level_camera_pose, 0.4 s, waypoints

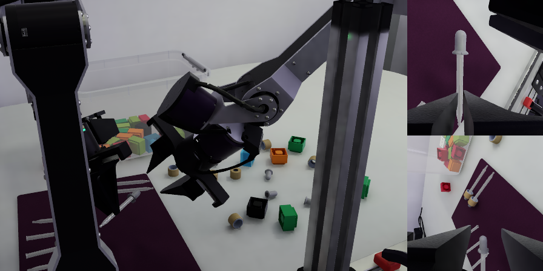R -70 420 665, -58 69 43, 62 72 -31, 34. L -140 436 604, 43 87 -22, 79 -49 -37, 5. Camera 518, 0 46 89, 100 0 0
R482605416442569543562572469034 L465609401543587478579451463005

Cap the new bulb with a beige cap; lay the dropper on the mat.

R516605439463589527579545458035 L465609401543588479579452462000
